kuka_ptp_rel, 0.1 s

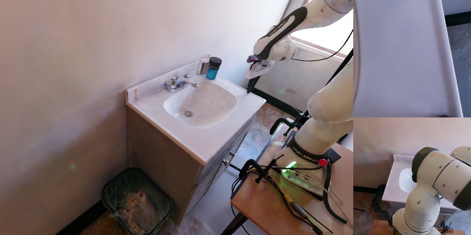R joints -29 5 -11 -144 2 151 15, 358 -301 43, 0 0 -100, -17 -98 0, 11. Camera 126 742 575, 42 -62 -66, -74 -65 14

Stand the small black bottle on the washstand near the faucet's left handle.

GRIP(1.0)
